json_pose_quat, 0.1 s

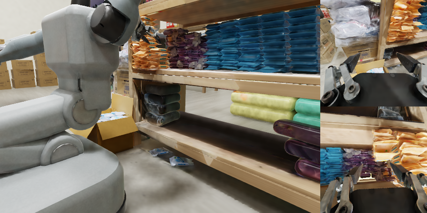R 417 2 726, 84 4 -54, -4 100 0, 80. L 299 445 672, 88 -37 -31, -38 -92 2, 101. Camera -402 -795 624, 72 66 -22, 68 -74 0
{"right": {"position": [0.417, 0.002, 0.726], "rotation": [0.479, -0.018, 0.878, 0.012], "gripper": 0.080}, "left": {"position": [0.299, 0.445, 0.672], "rotation": [0.122, 0.795, -0.154, 0.574], "gripper": 0.101}}

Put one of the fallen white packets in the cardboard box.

{"right": {"position": [0.404, -0.017, 0.726], "rotation": [0.471, -0.042, 0.881, 0.021], "gripper": 0.081}}
